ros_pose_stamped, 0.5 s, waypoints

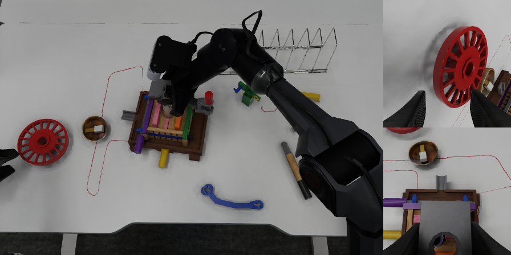R 393 58 172, 9 57 -81, 99 -15 0, 44. L 260 415 65, 57 -47 -67, 53 -41 74, 41. Camera -7 -10 853, 42 1 -91, 2 -100 -1
right_pose: {position: {x: 0.3928, y: 0.0580, z: 0.1716}, orientation: {x: -0.722, y: -0.620, z: -0.233, w: 0.198}}
right_gripper: {position: 0.0440}
left_pose: {position: {x: 0.2600, y: 0.4145, z: 0.0649}, orientation: {x: 0.823, y: 0.397, z: 0.170, w: 0.368}}
left_gripper: {position: 0.0415}

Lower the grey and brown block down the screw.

right_pose: {position: {x: 0.3866, y: 0.0621, z: 0.1822}, orientation: {x: -0.714, y: -0.624, z: -0.237, w: 0.212}}
right_gripper: {position: 0.0000}
left_pose: {position: {x: 0.2601, y: 0.4146, z: 0.0648}, orientation: {x: 0.823, y: 0.397, z: 0.170, w: 0.369}}
left_gripper: {position: 0.0422}
